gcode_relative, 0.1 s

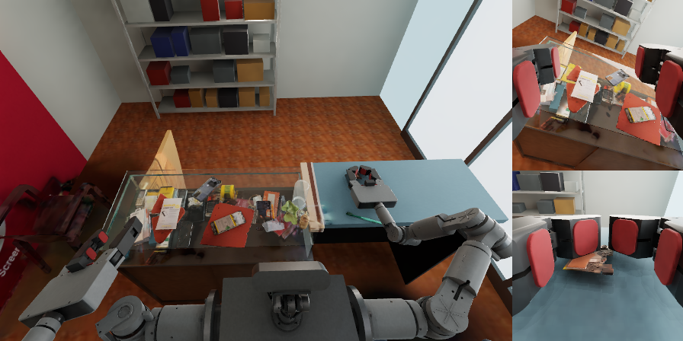R 754 -482 25, 98 0 -21, 0 -100 1, 2. L 257 510 330, 92 0 -38, 12 -95 28, 106. Camera -124 64 1041, 65 0 -76, -2 -100 -2

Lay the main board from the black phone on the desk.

T1 G91 G1 X0.2 Y0.0 Z0.4 A0.0 B0.0 C0.0 S0.0
